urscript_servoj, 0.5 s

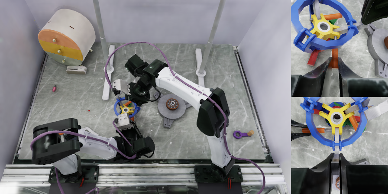R joints 47 119 109 -64 -18 -47, 282 42 129, -5 41 -91, 99 11 0, 9. L joints -77 90 31 3 -72 -74, 207 65 71, 96 3 -27, 12 -93 34, 11. Camera -175 42 954, 51 -4 -86, -1 -100 4
servoj([0.8211, 2.0821, 1.9047, -1.1086, -0.3145, -0.8118]) # right
rq_move(230) # right
servoj([-1.3508, 1.5667, 0.5426, 0.0464, -1.2544, -1.2993]) # left
rq_move(223) # left

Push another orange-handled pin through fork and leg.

rq_move(255) # right
servoj([-1.3381, 1.5639, 0.5329, 0.0906, -1.2449, -1.2508]) # left
rq_move(255) # left
